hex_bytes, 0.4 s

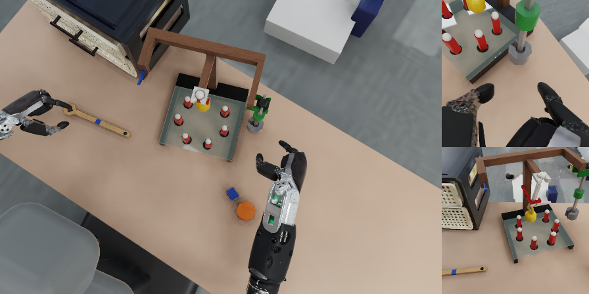R 138 979 220, -28 73 62, 87 -7 48, 52, tips 22 9 163, 10 72 151, -2 34 79, -16 33 80, -26 24 71. L -383 1008 317, 71 69 15, 22 -42 88, 33, tips -23 18 162, -10 62 148, 2 34 81, 17 32 80, 27 23 72. Camera 1097, 1 97 23, 100 -1 0

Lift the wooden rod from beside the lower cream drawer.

6BC77959573C8727B96FD8008008008008008008008008008008008008008008008E3823904B7CB6A7BAB65800800800800800800800800800800800800800800800
